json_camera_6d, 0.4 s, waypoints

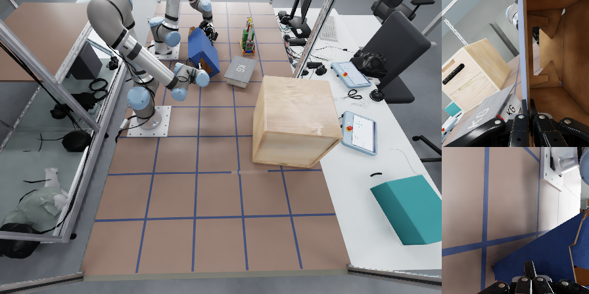R -141 -509 1279, -14 -47 87, -6 -87 -48, 0. L -69 -783 1428, 12 89 -44, -80 35 48, 4. Camera 993, 2 -49 -87
{"right": {"position": [-0.141, -0.509, 1.279], "rotation": [-0.988, 0.122, -0.094, -0.062, -0.873, -0.483], "gripper": 0.000}, "left": {"position": [-0.069, -0.783, 1.428], "rotation": [-0.583, -0.298, -0.756, -0.803, 0.347, 0.483], "gripper": 0.004}}

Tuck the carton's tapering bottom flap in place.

{"right": {"position": [-0.119, -0.526, 1.287], "rotation": [-0.988, 0.124, -0.091, -0.064, -0.872, -0.486], "gripper": 0.000}, "left": {"position": [-0.069, -0.783, 1.428], "rotation": [-0.584, -0.298, -0.755, -0.803, 0.346, 0.484], "gripper": 0.000}}
